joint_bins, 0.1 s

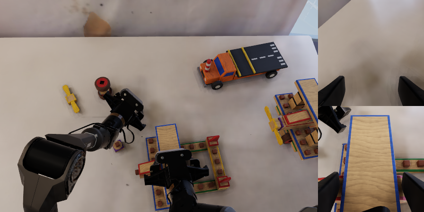R joints 78 100 -55 -65 48 113, 238 10 111, 73 10 -67, 14 -99 0, 77. L joints -18 118 -52 5 -30 26, 468 135 41, 80 -29 -53, -55 -72 -43, 65. Camera 10 47 845, 48 0 -88, -1 -100 0

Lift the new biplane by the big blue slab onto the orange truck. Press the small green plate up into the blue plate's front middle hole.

128 128 128 128 128 128 201 130 129 144 113 101 110 167
